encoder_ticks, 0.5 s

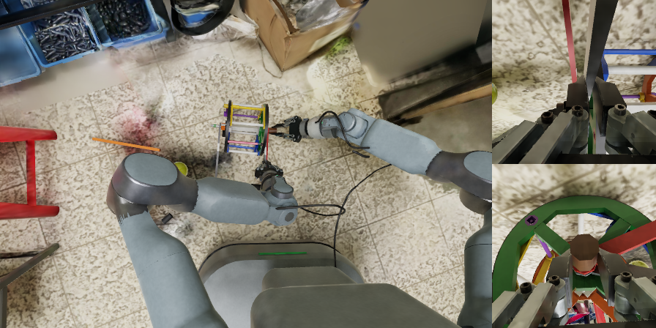R joints -4 63 -82 61 -130 -7 28, 463 10 100, 5 70 -71, -100 8 1, 22. L joints 2 -64 91 -107 67 17 68, 347 45 135, 45 -2 -89, 8 100 2, 7. Camera 293 200 1105, 5 -9 -100, -1 -100 9
2003,2763,1115,2739,573,1974,2363,22,2075,1324,3082,836,2812,2240,2819,7

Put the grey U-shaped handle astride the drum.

2002,2763,1116,2739,574,1972,2363,0,2180,1283,3151,905,3057,2392,2886,0
